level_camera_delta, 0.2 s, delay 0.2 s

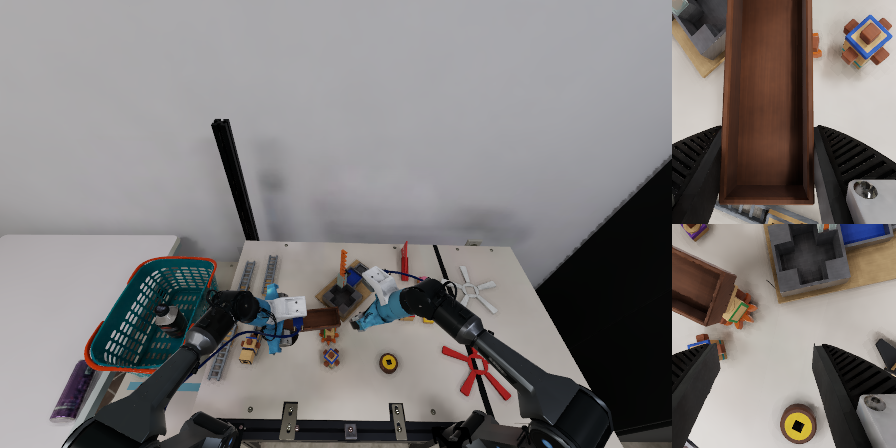R 102 691 342, -37 88 29, 80 15 58, 67. L -98 725 333, 38 88 27, 16 22 -96, 52. Camera 853, 2 71 70, 100 -3 0

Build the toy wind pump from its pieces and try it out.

R484495499479529523501 L500500500500500500459
